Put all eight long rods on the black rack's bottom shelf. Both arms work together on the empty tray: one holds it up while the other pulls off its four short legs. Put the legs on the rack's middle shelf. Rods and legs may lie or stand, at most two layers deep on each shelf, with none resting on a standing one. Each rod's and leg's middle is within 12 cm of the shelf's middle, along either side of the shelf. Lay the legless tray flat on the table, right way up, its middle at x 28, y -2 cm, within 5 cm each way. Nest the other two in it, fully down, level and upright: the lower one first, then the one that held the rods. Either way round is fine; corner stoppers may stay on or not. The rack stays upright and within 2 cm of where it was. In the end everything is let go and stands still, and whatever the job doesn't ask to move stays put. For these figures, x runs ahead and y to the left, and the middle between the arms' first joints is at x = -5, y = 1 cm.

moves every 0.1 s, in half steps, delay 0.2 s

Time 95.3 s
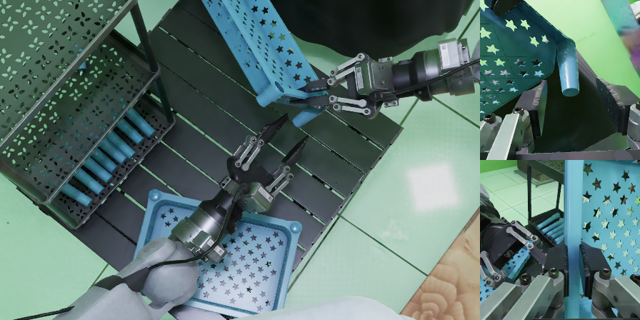C577 R519756329407537495488486598012e639679279 L525777327564496577569547445044e414749210

L508504510498500501460
L501502504498500501460
L500500502500500500466
L500498500500500500483
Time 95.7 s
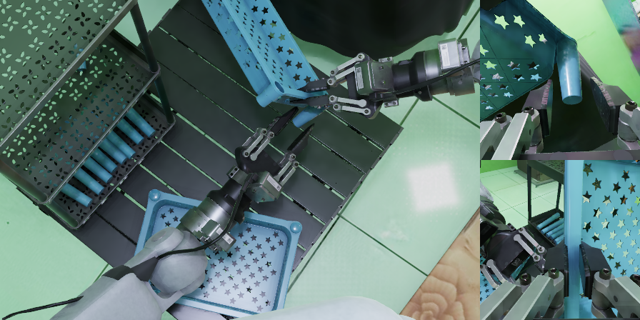C577 R519756329407537495488486598012e639679279 L527777329563497577569547445018e416751212

L500498500500500500483
L500498500500500500483
L493502496
L487506493
L478514488
R503502505 L469522484
R503502505 L467526482
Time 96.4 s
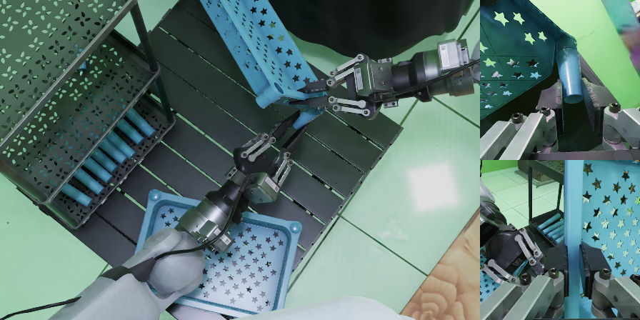C577 R519755329407537494488486598012e639679279 L525778328564496577569547445018e415750211

L469524482
L482516491
L490510498
L496502499
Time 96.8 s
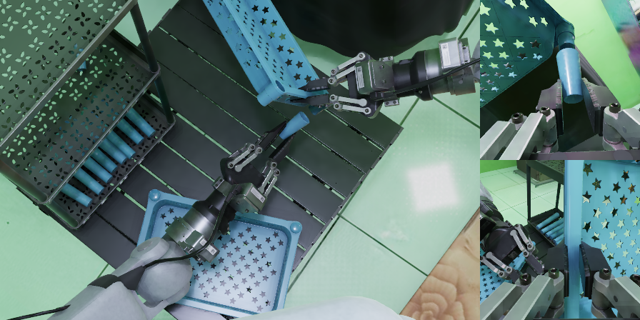C577 R519756330407537495489485598012e639679279 L520782325564497577569546445018e413748209

L496502499
L496502501
hold
L496502501
L496502501
L496502501
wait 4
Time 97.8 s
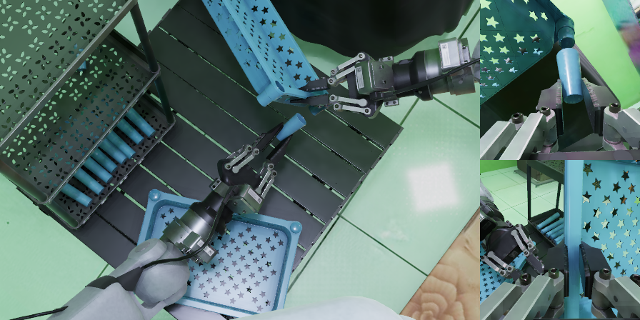C577 R519756329407537495488486598012e639679279 L520782325564497577569547445018e412747207

L476486496495490495490
L454472495492480490490
L425448488486470482490
L405432485481462475490
L394420480482458473490
L394418478482458473490
